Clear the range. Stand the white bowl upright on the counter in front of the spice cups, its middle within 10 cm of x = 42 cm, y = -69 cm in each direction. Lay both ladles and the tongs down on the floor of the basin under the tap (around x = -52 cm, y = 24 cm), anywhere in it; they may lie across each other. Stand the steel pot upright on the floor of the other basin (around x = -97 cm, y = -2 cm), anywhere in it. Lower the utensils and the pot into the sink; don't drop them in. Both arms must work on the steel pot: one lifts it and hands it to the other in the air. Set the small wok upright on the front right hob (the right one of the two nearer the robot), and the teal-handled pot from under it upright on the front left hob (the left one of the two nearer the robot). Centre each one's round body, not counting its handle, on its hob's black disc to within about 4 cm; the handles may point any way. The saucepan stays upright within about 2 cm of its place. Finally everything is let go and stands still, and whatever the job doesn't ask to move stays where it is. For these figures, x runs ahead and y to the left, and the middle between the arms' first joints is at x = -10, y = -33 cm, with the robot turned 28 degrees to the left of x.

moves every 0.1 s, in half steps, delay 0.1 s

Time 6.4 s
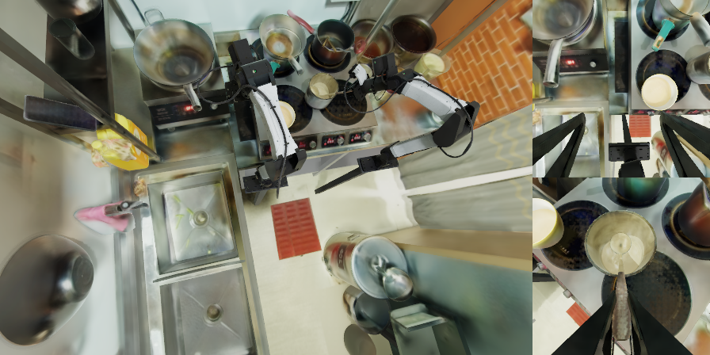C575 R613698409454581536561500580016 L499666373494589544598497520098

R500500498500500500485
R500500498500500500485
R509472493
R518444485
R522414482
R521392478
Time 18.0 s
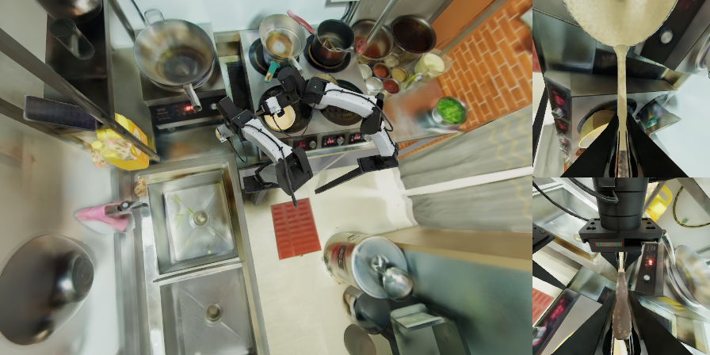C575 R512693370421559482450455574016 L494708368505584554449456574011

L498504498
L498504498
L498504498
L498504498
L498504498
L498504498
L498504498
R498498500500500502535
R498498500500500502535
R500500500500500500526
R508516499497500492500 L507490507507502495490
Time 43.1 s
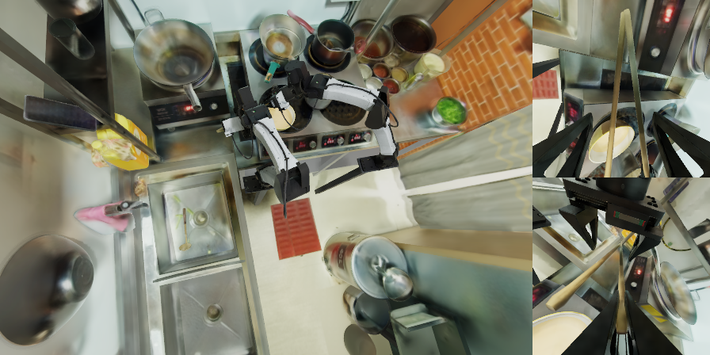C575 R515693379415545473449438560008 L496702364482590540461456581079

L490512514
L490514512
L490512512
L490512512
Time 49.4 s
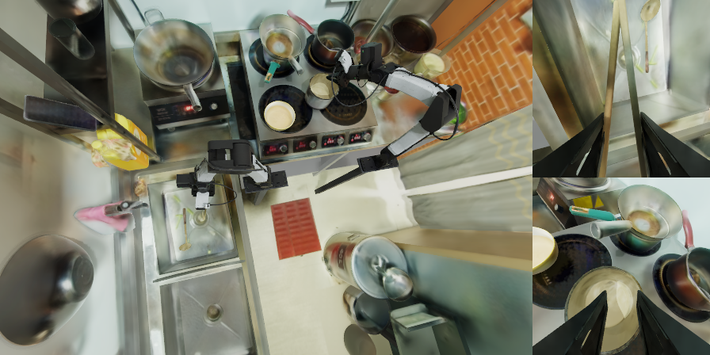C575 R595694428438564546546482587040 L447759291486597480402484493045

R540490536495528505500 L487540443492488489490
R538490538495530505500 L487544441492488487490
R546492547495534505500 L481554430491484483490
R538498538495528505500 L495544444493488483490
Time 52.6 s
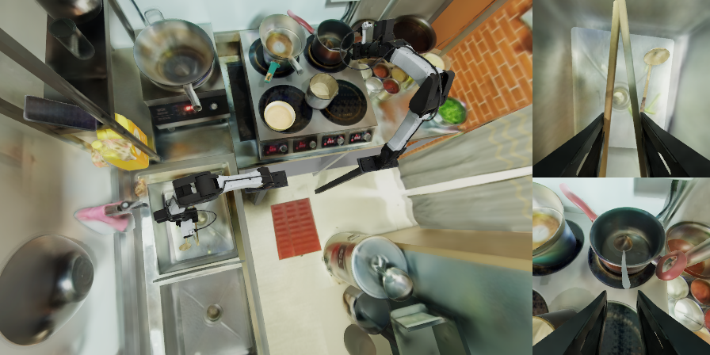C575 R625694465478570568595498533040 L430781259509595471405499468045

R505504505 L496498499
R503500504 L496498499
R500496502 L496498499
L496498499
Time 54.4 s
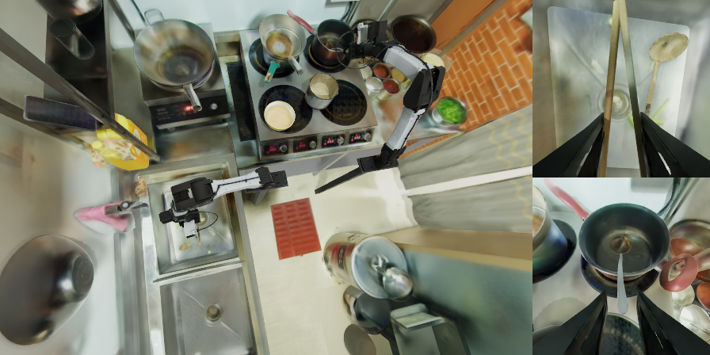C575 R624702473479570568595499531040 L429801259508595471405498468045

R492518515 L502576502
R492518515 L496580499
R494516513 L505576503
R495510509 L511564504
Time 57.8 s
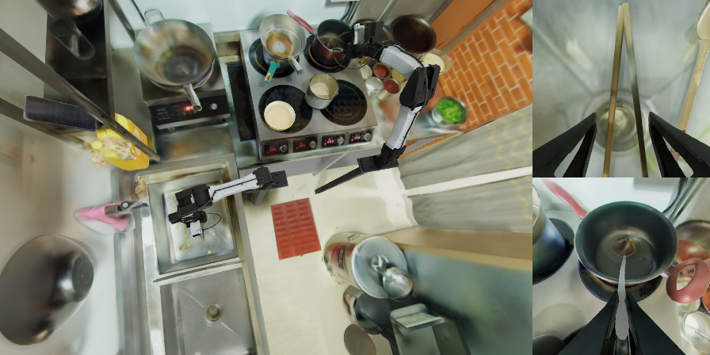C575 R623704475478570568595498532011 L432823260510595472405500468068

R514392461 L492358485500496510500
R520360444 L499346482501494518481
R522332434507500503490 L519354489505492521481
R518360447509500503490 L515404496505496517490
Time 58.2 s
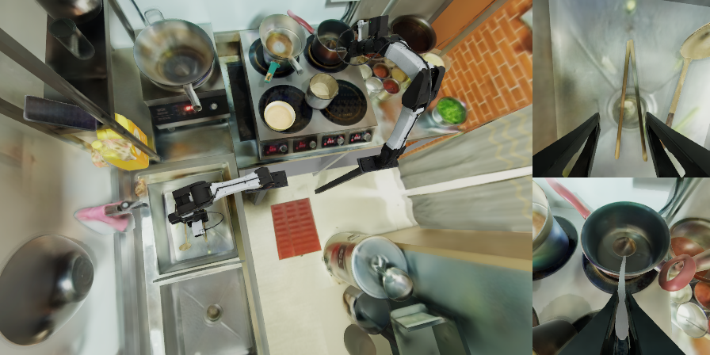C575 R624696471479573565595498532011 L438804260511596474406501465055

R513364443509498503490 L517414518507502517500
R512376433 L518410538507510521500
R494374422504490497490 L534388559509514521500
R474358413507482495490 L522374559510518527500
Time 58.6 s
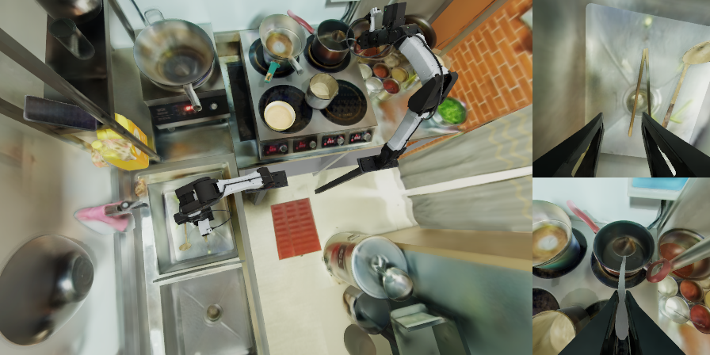C575 R626679465479571567595498532011 L449792264509598480407501464050

R460370411512474496490 L500388553507518529500
R445396409511470494490 L499406555506520525500
R443424410507470493490 L503422556507520521500
R461446435505478495490 L498446541506516515500
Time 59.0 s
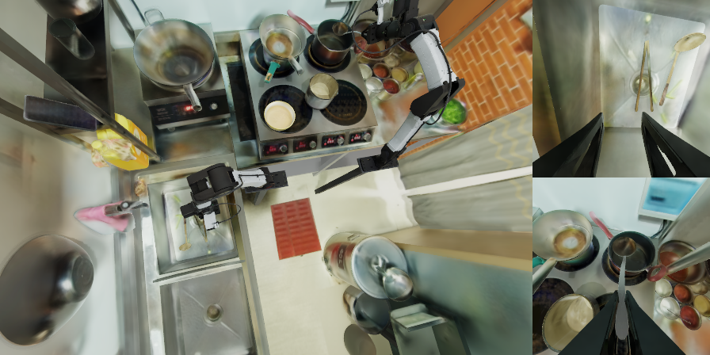C575 R620664455474569567591494542011 L455775272498599484405494470050

R458452438508476497490 L500444540506514515500
R455454432510474498490 L505440546506516513500
R445448420512470498490 L520428560508520513500
R453452431512474500490 L511442545506516511500
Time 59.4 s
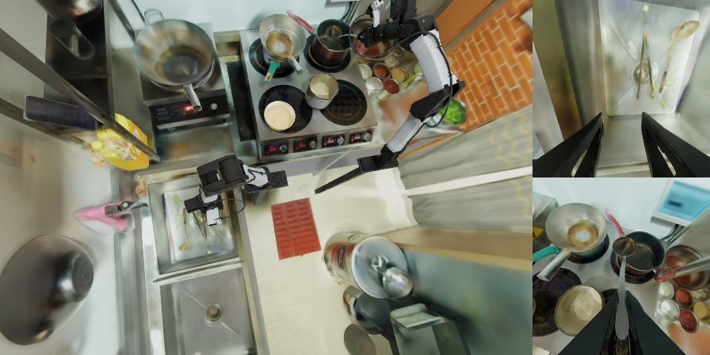C575 R613662448469571564585490552011 L458768279492599488404490475050

R451458431511472502490 L515446546506518509500
R451468433510472500490 L523448553507520507500
R442472426512470500490 L535438565509524507500
R452468439512474502490 L522448551509520507500
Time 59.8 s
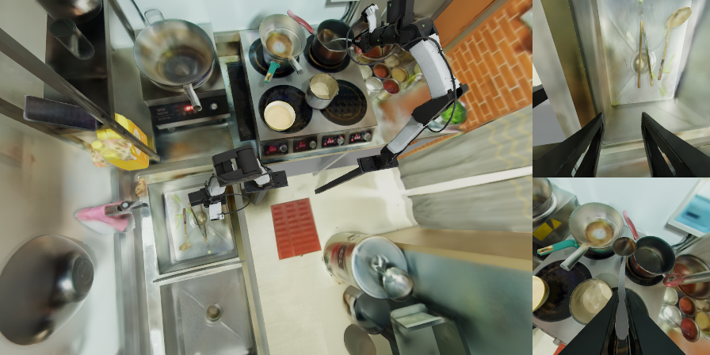C575 R606660439462570560577488563011 L462759285487599492403486482050

R450462437515474504490 L522450551509520507500
R450458439515472506490 L531452558511524504500
R442460430517470503490 L540442571511528504500
R452460441515474506490 L531454556509522503500
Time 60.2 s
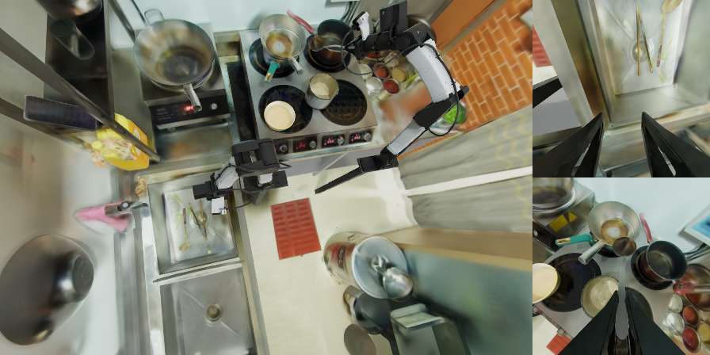C575 R598661431456570556568484572011 L465751292483598497402482490050

R448462439515474506490 L531458556510524500500
R450462439515474506490 L540460561512528498500
R440464430515470506490 L546450572512534502500
R454462442513476506490 L535460555511526502500
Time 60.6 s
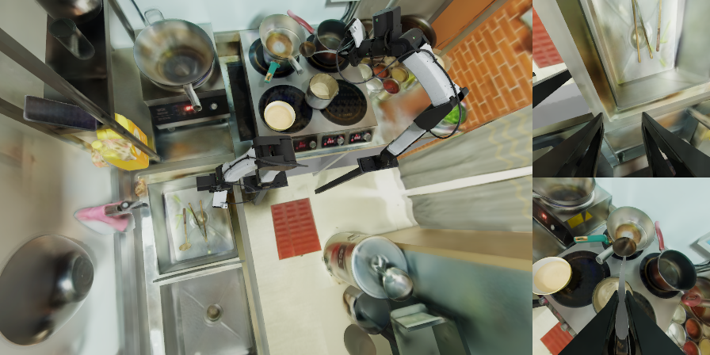C575 R589661423450569552557481580011 L469744300480598503402480501050

R454462440513476506490 L537464555510528500500
R454462436515474506490 L542466558512530496500
R444460428515470508490 L543456566512536500500
R435462421515466508490 L539452567512538502500
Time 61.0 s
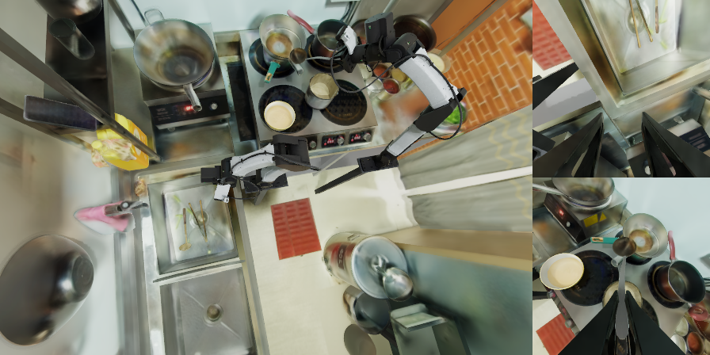C575 R581661415445569547546478586011 L474738308480598510403479514050

R435462421515466508490 L536452563512538502500
R437462425515468508490 L530452562512536502500
R436466425515468508490 L526450563513536504500
R434468425515466508490 L526448563513536504500
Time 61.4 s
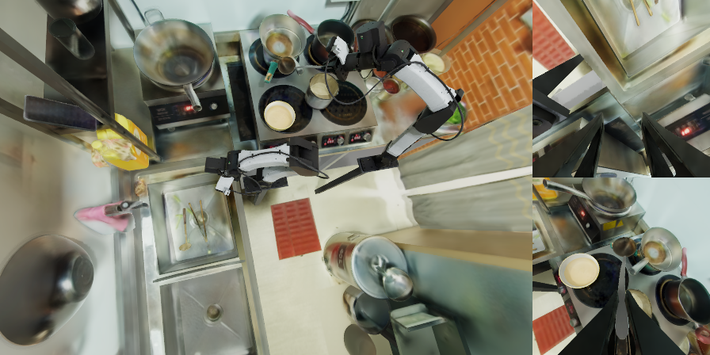C575 R570660402438567540529473592011 L480731318484597519408478532050

R430470430515468508490 L526448561513536504500
R429478432513468508490 L528448560513536504500
R427486433513466508490 L528448560513536506500
R429492432513466506490 L528448560513536506500
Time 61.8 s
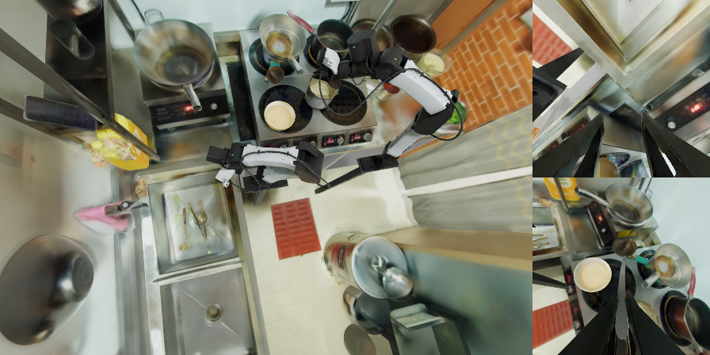C575 R561660392433566534516469594011 L484726326487596525414477545050

R429500434513468508490 L528446560515536506500
R431510436513468508490 L528446562515536506500
R433516438514470510490 L528446560515536506500
R441536445513472508490 L530444560515536506500
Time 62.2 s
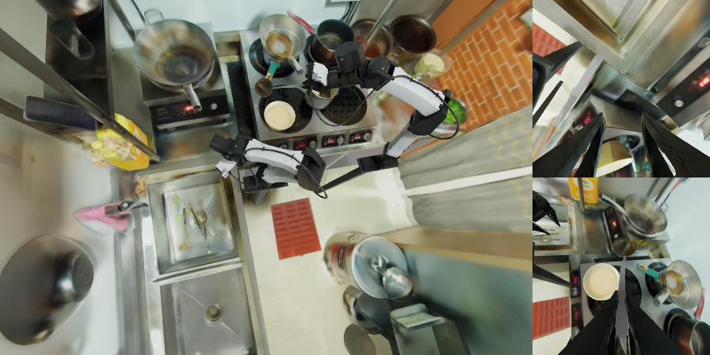C575 R551663383429565526501464593011 L488719334492595532424474559050

R446552450513474508490 L530442560515534506500
R448556456511476508490 L530442562517534505500
R451556459512476510490 L532442562517534505500
R449550459512476512490 L534444561517534503500
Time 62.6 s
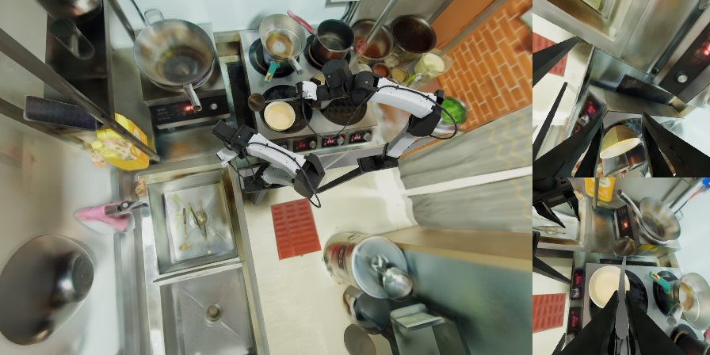C575 R545676376427566521489459591011 L493712343497593537437469571050

R451550459512476512490 L536444561517534503500
R460524468510482513490 L540438562516534501500
R470498476506488513490 L543434566518536501500
R481478483504492514490 L540438561516532501500
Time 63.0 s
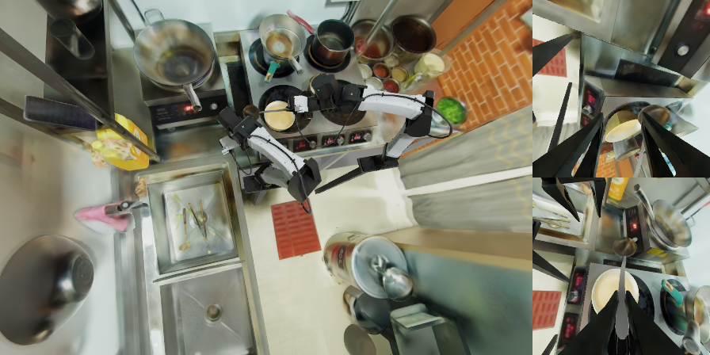C575 R541687372426565517481455587011 L499704353506591542453466581050

R486474486502494514490 L547438555518530499500
R490478485502494510490 L553436554518530499500
R494482485499496508490 L555434552518530497500
R496486485499496506490 L540448538514522498500
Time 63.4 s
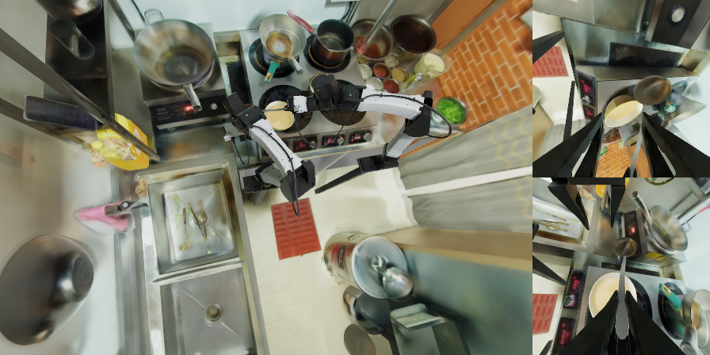C575 R539685372424562517482454587011 L505698360512589545466462586050

R498488488499496506490 L537456531514516496500
R501488492 L538460524512516496500
R502486498 L540458524514516496500
R504482499 L534458525514514498500
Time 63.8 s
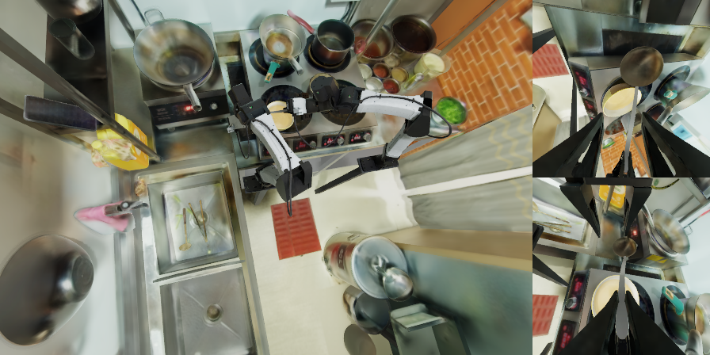C575 R538686371423562515481454587011 L510693364518587546473460588050

R504482501 L529462520512512498500
R502486502 L527466518512510498500
R502494502 L523468519512510498500
L523470517512508498500
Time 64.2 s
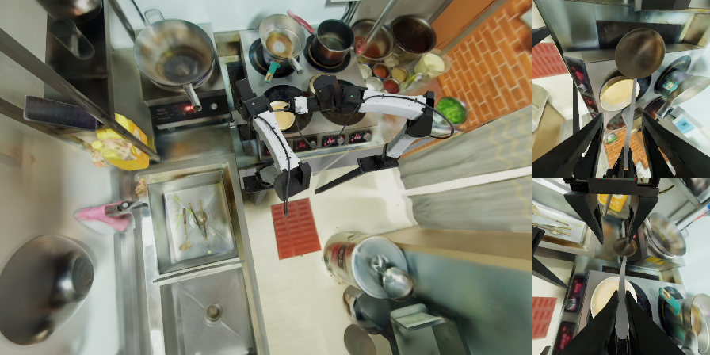C575 R539683370421560515482453586011 L513690366521586546478458588050

R500506502 L523468517512510498500
R500506502 L523466517512510498500
R500506502 L519470515510508498500
R500504502 L516474512510506498500
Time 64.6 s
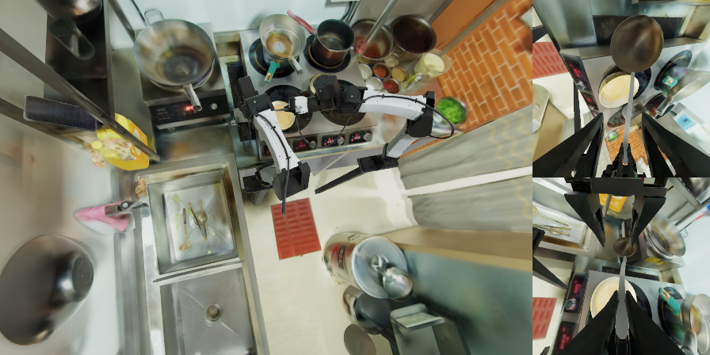C575 R539683370421559516482453586011 L515688367523586546480458588050

R500506502 L514478510510504498500
R500506502 L511480508510504498500
R500504500 L511480508510504498500
R500504500 L511480508510504500500
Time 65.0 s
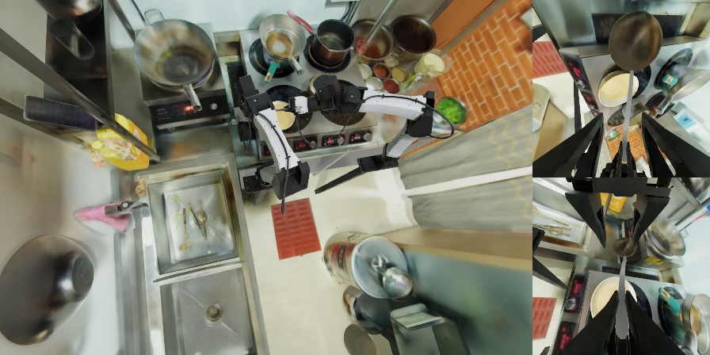C575 R539683370421559516482453586011 L516688367524585546480458588050

R500504500 L509480509510502500500
R500504502 L505482507508502501500
R500504500 L501486506508500501500
R500504500 L497492505
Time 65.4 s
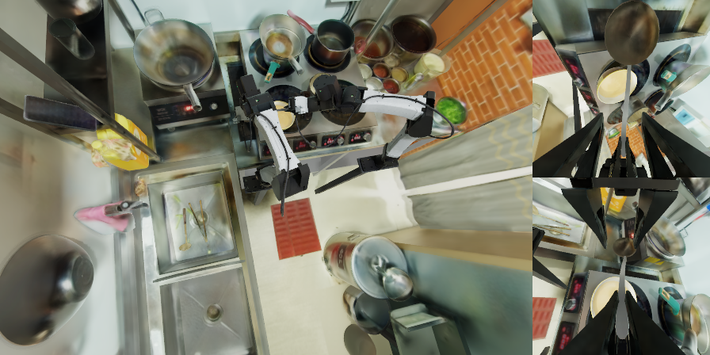C575 R539683370421559516482453586011 L517686368525584548481455587050

R500504500 L498498502
R500504500
L498502500
L498504500
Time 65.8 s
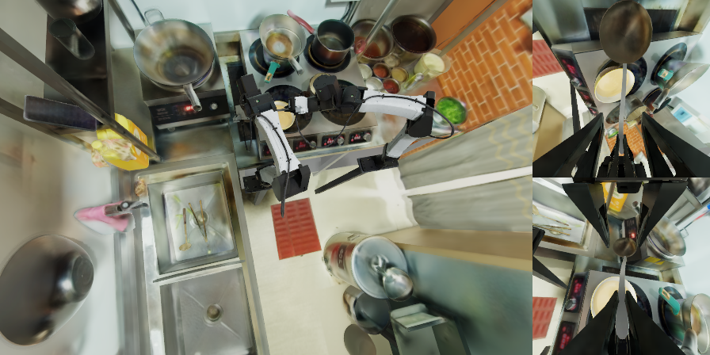C575 R539683370421560515481453586011 L517685368525583550482453587050

L498504498
L498504498
L500504498
L500504498
L500504498
L500504498
L502526514500506502500
L506544525502512502500
L505552534503516504500
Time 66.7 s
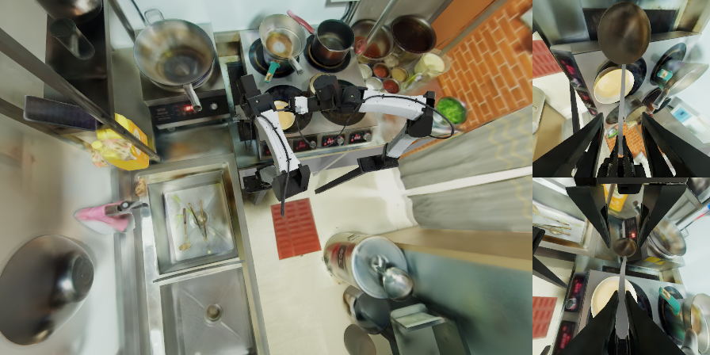C575 R539683370421560515481453586011 L517688369525583550482454587050

L505534530505514503500
L505524530507510503500
L506522527507508503500
L510526525502506502500
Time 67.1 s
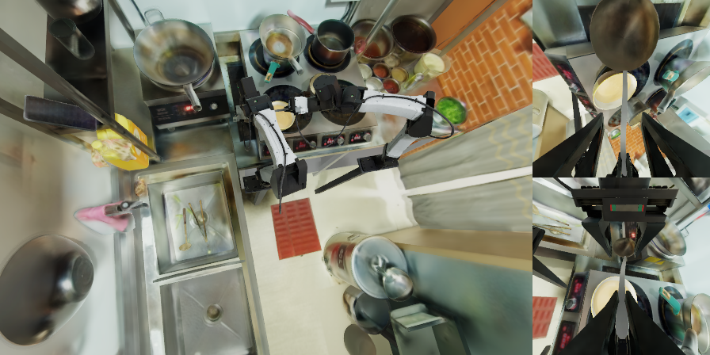C575 R539683370421560515481453586011 L518693372527583549486453587050

L507524521
L505520519
L504520515
L504520515
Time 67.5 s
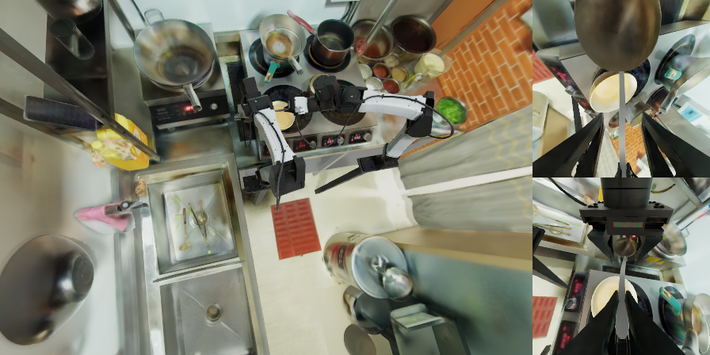C575 R539684370422560515481453586011 L519696375528582550489451587050

L504522514
L502522514
L500520510
L499516508
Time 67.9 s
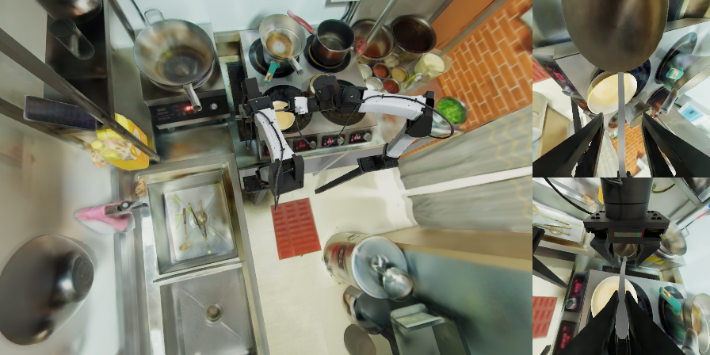C575 R539684370422560515481453587011 L520698376528582550489451586050

L497512507
L499510504498500502460
L498510502496500503460
L498510500496500503469
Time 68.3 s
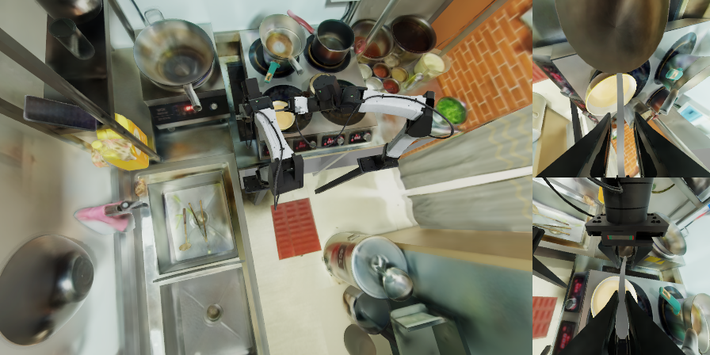C575 R539684370422560516482453586011 L520698377528582551489451586021

L498508500496500503488
L496506501498498502492
L498506500498498500492
L498504500498498500492
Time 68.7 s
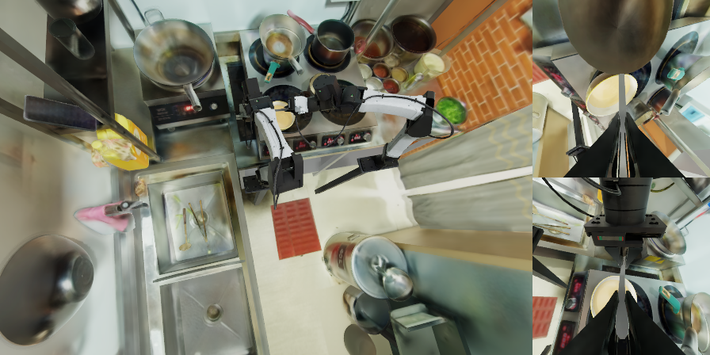C575 R539684371422560516482454587011 L521699377528582550489451587008

hold
hold
R500498498
R500498498
R500498498
R500498498
R500498498
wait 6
R498498498500500500530
R500496498500500500530
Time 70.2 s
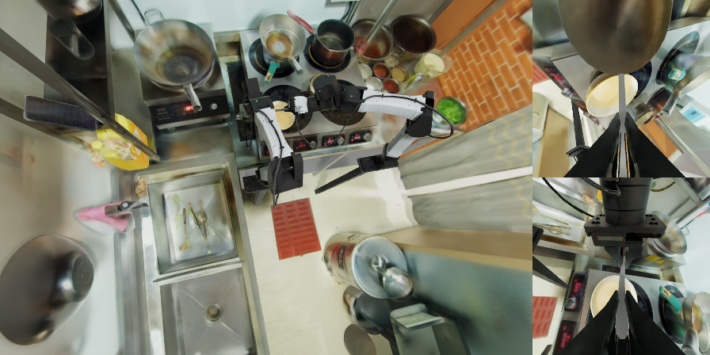C575 R539684371422560516482454587014 L521699377528582549489452587008

R500500498500500498522
R504504501 L508492501506508499492
R507506503 L510490500506510499492
R507506503 L510490500506510499492
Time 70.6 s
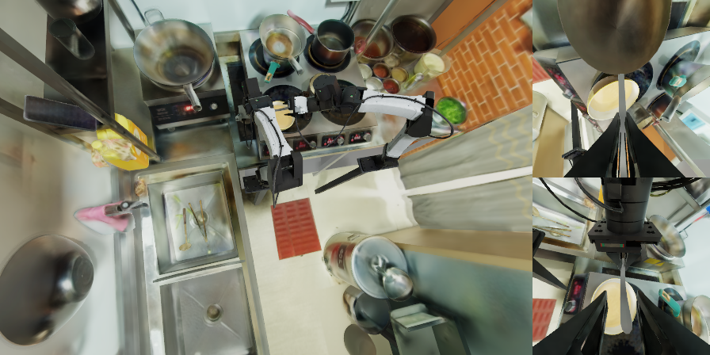C575 R538683370420559515482453586040 L519701377525584548486454588008

R530488499 L508490501506508499492
R554470494 L508492501506506499492
R560462495 L506492499504504499492
R578460504500510500500 L504494499
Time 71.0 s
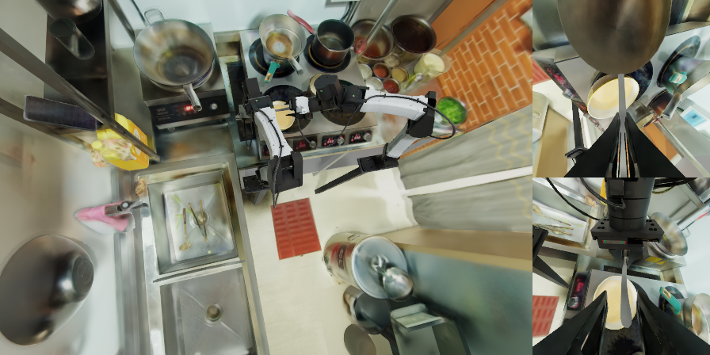C575 R541681369421560515481454587040 L520700377527583549488453587008

R586474517496516499500
R574500517493516495500
R564516536489524494506 L477516483498490500492
R556530548487530496506 L457530468494480501492
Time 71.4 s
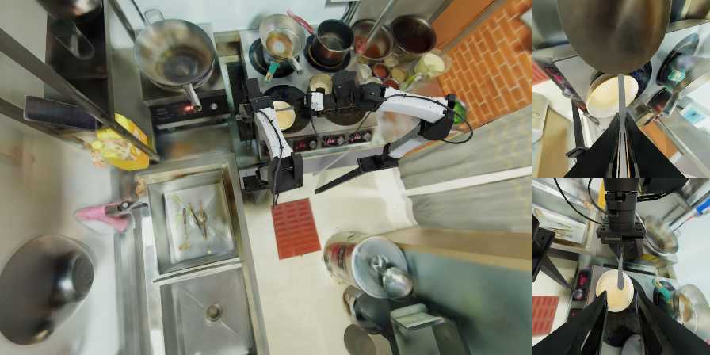C575 R551674369420558517485453587041 L520699377527583549489452587008

R560540557483536495500 L442544453490472500492
R562536561483540497500 L435548449490470502492
R558522562484540501500 L435550449488472502492
R558518560484540503500 L435550449488472504492
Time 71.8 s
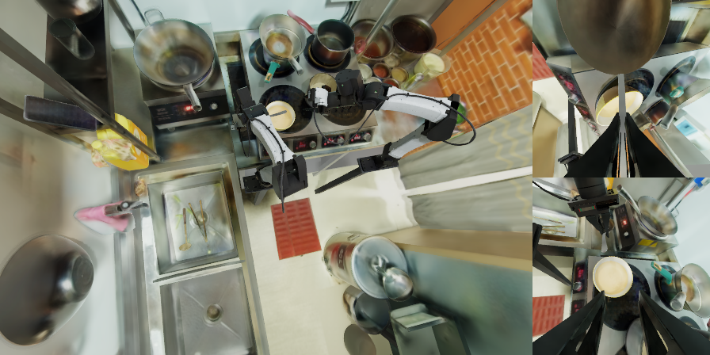C575 R558679376425562524496460591045 L512705370521584550476455586008

R543512544488532504500 L456536466492482503492
R543516542488532504500 L456536464492482503492
R546518545488532504500 L449538459493478505492
R555520556486538504500 L435546449491472506492
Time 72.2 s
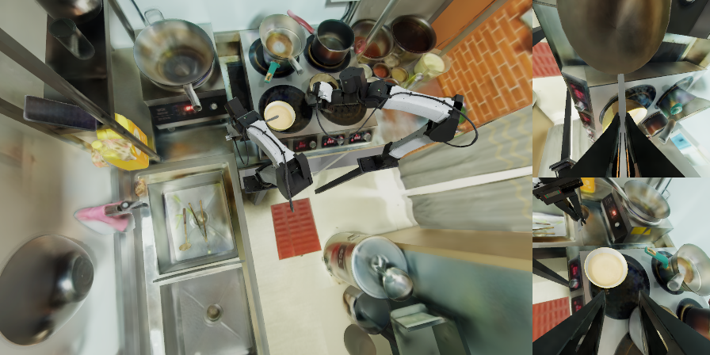C575 R564681382429564531509465593045 L504711364516586548466459585008

R544514546490530504500 L454534465493480505492
R543512544491532506500 L454534465491480506492
R546516545491532506500 L449538459491478506492
R555520554489538506500 L439550445488470504492
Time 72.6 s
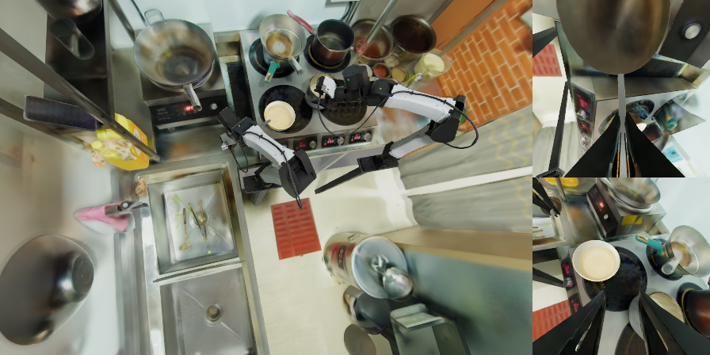C575 R571684389434565537524471593045 L496716357508588547454462580008

R560520561487542506500 L437556437486468502492
R560520561487542506500 L441556436486470500492
R558520558489540508500 L444552440488472500492
R560522557489542508500 L448552437488472500492
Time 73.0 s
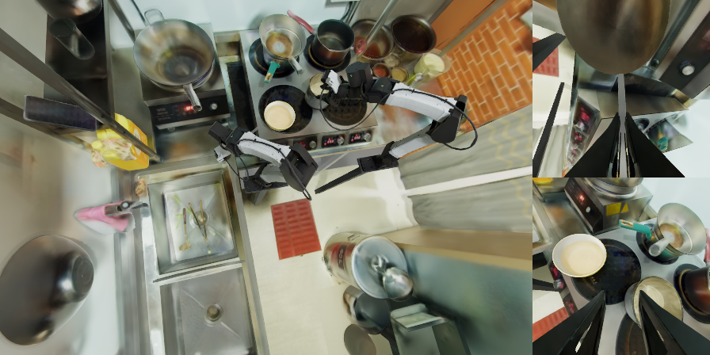C575 R577687397440567544539476589045 L488723348502590544441466573008

R562522557489542508500 L449552435488470500492
R559518555489542508500 L454550436486472500492
R559518555491542507500 L455550434486470500492
R562522557491544507500 L457552430486470498492
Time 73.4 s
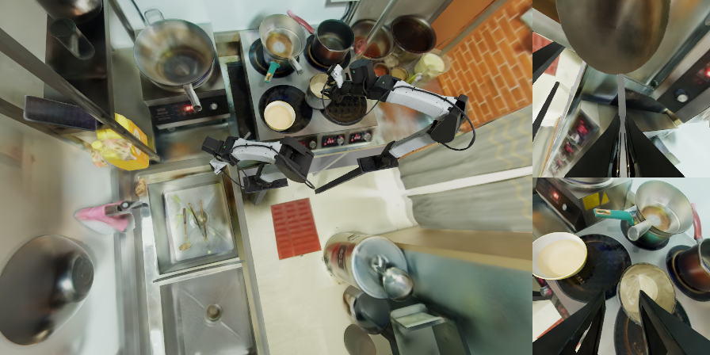C575 R586690406448568551557483580045 L480730338495592539428470562008

R559524551491540507500 L461550431488470498492
R561526553491542507500 L464550429487470496492
R559528555489542508500 L464550427487470496492
R557530554491542506500 L466548428487470496492
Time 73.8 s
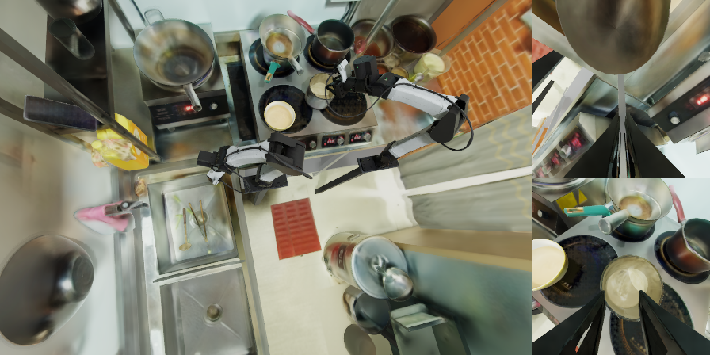C575 R593691413454569557569488571045 L474736329491593536418473551008

R557536554489542506500 L470550426487470494492
R557540554488542504500 L470550424487470494492
R557538554488542504500 L471552422489470492492
R557534556490542504500 L469550418489472492492
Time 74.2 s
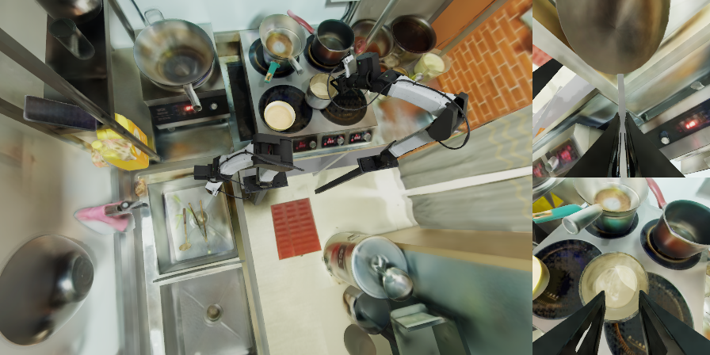C575 R601695422464571561583494556045 L469744317489595530409479535008

R557530556491542506500 L465546417489472494492
R558524558493542505500 L458544414487472496492
R543516544495532505500 L468530438489482498492
R529512528496522503500 L474532437489482496492
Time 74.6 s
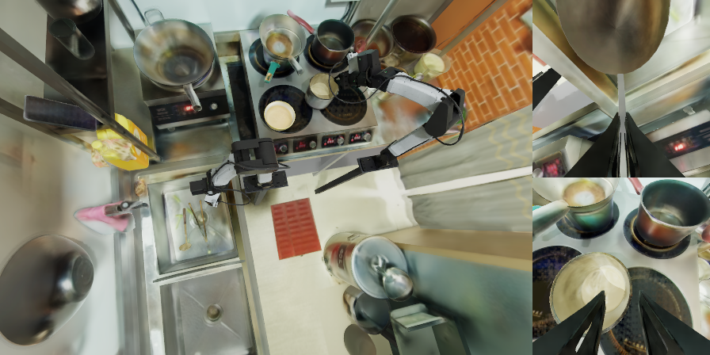C575 R608698429473573563591498541045 L464750305488596526404482522008

R516508514498514500500 L477536431491480493492
R512508510500510500500 L477546417490474489492
R514508510500510498500 L484536438491482491492
R511510508500508498500 L486534437491484491492
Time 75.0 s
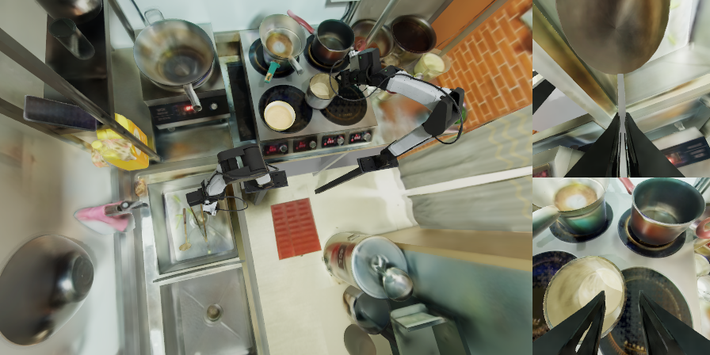C575 R609698430474573564592499539045 L460755297488596523402484513008

R511510506500508498500 L487536431492482489492
R509506507 L485548415494476487492
R507504505 L494538436494482487492
R502502502 L497538440494484487492
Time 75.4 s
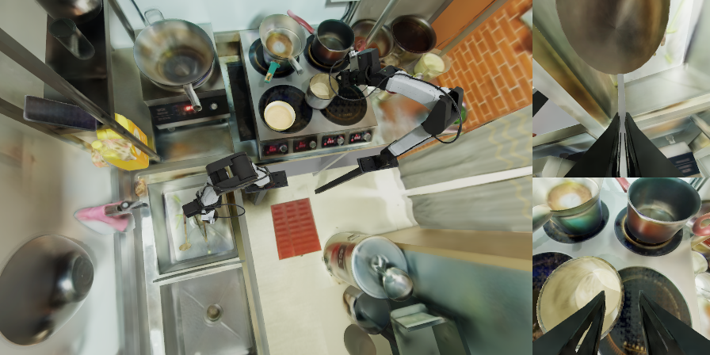C575 R610699431477573564594498535045 L456759287488597521401487503008

L496540436494482485492
L495546428496478485492
L505540441496482485492
L513534453497484482492
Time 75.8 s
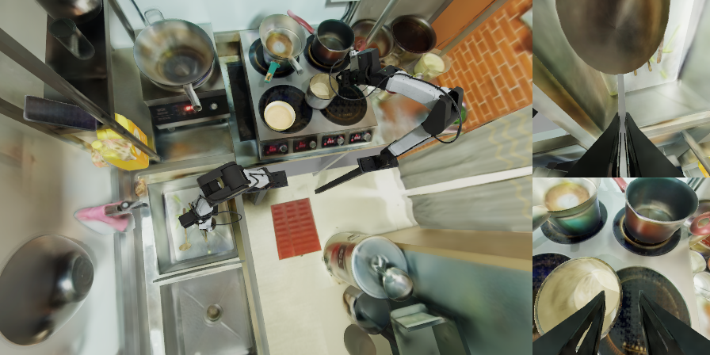C575 R610699431478573565594498535045 L452764277488598518401489495008

L514532461497486482492
L512532464497484482492
L519530467499484482492
L522528474499486482492
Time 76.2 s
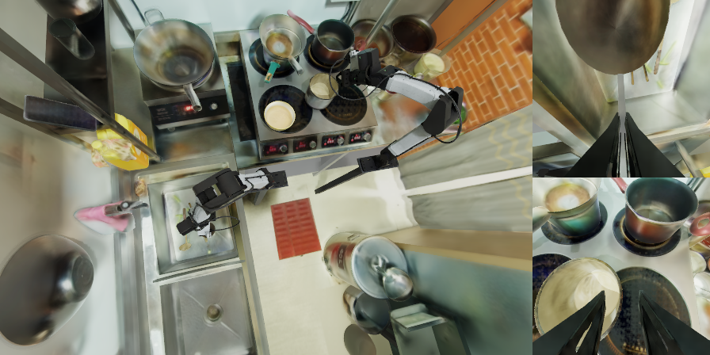C575 R610699431478573565594498534045 L449767271488598516401490490008

L523526480501488484492
L523526482499488484492
L524524484501488484492
L524524484501488484492
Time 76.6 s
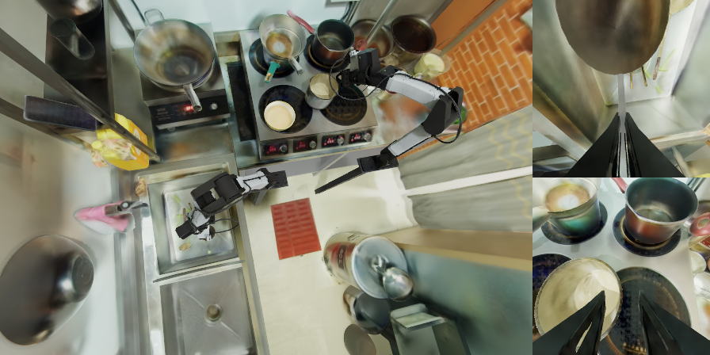C575 R610699431478573565594498534045 L449769267489598515401491487008

L522524484501490484492
L525522490499490484492
L528520496499492484492
L530518499501492484492
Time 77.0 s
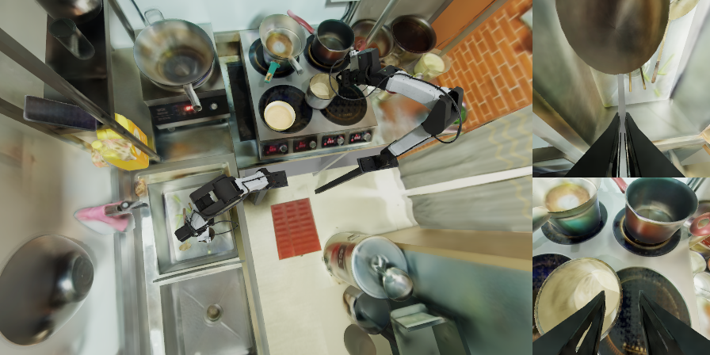C575 R610699431478573565594498534045 L448770265490598515402492485008

L528518500502494486492
L528518500502494486492
L526518500502494486492
L524516500500494488492
